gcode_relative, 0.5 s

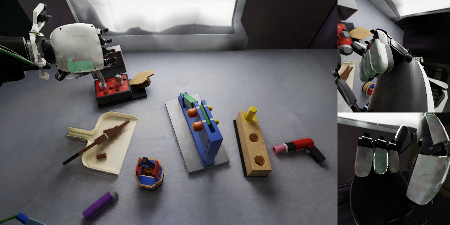R 408 -247 292, 15 54 83, -99 8 13, 22, tips 47 96 69, 48 48 71, 23 73 8, 36 71 -7, 49 71 -22. L 563 227 145, 25 -6 -97, 25 -96 12, 19, tips 28 -95 75, 28 -49 77, 18 -73 13, 35 -70 1, 50 -70 -13. Camera 166 30 500, 57 2 -82, -2 -100 -4

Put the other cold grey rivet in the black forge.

T1 G91 G1 X0.0 Y0.0 Z0.0 A0.0 B0.0 C0.0 S28.5
T2 G91 G1 X9.3 Y7.7 Z-7.8 A4.0 B-0.7 C-0.6 S0.0
